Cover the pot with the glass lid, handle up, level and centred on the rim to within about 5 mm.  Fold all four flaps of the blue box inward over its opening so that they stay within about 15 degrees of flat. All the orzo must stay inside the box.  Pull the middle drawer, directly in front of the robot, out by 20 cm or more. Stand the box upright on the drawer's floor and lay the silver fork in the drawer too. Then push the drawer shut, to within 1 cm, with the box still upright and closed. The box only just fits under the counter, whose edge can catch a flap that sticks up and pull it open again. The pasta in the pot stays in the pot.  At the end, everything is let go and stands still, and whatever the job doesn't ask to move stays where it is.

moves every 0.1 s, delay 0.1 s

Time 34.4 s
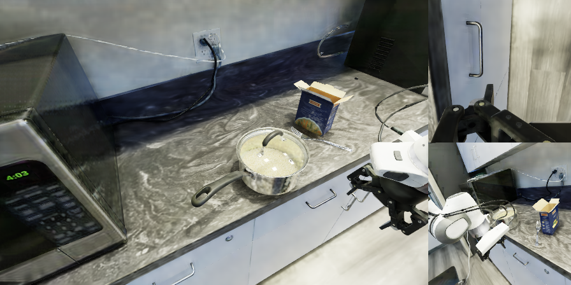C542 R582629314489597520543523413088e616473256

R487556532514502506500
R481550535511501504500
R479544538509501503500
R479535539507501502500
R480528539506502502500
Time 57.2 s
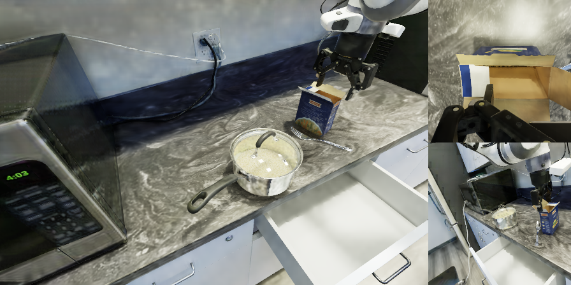C542 R576580384495600505559507419088e624481275

R487498522
R486506523
R488516522
R490523520
R494522516
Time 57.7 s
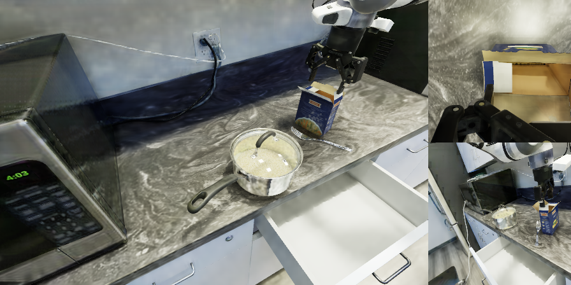C542 R572582389494600504559507420088e623485279

R496519513501502498500
R498511511502502498500
R498505510503502498500
R498488509503506499500
R498474508504510499500
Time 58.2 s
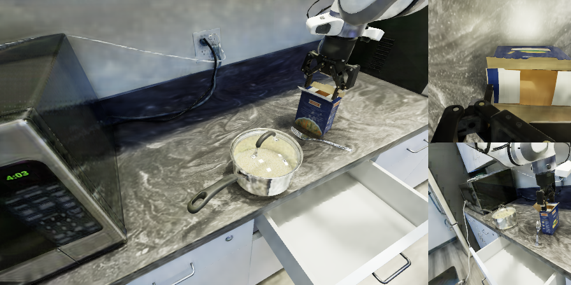C542 R572585391494600503558506419088e622487281

R498464506505519501500
R499460502506527502500
R500467496506538503500
R501478492507547505500
R501488490509553506500
